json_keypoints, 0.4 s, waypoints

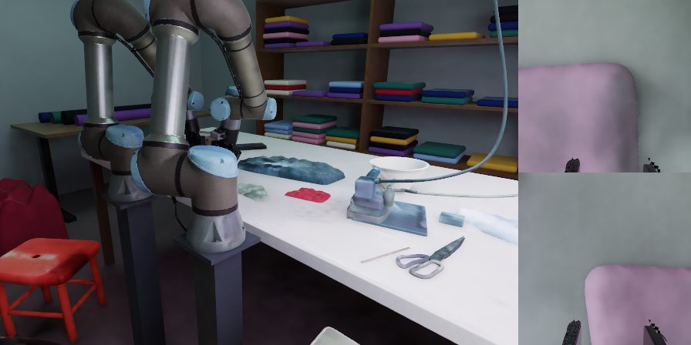R 368 179 54, -5 25 -97, -17 95 26, 44. L 379 366 54, 2 -26 -96, -6 96 -26, 44. Camera -490 -863 432, 69 67 -29, 70 -72 0
{"right": {"points": [373.1, 149.3, 170.2, 373.0, 148.8, 46.0, 362.2, 210.0, 62.4]}, "left": {"points": [376.2, 397.0, 169.7, 376.7, 396.5, 45.4, 380.4, 334.7, 62.3]}}

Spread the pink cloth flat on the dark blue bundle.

{"right": {"points": [368.4, 151.8, 135.8, 368.2, 151.6, 11.7, 358.1, 212.4, 28.0]}, "left": {"points": [374.1, 402.0, 136.3, 374.5, 401.5, 12.1, 377.6, 339.6, 28.9]}}
